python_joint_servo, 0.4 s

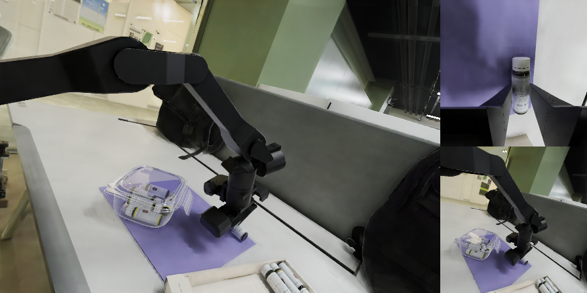R joints -11 151 122 -39 -5 -102, 578 -101 26, 39 1 -92, 92 3 39, 21. Camera 129 -321 318, 77 60 -23, 64 -69 34
arm.servo_j([-0.197, 2.633, 2.135, -0.681, -0.088, -1.781])
arm.gripper.move(0.021)

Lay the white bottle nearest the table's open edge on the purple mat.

arm.servo_j([-0.198, 2.629, 2.134, -0.686, -0.087, -1.783])
arm.gripper.move(0.033)
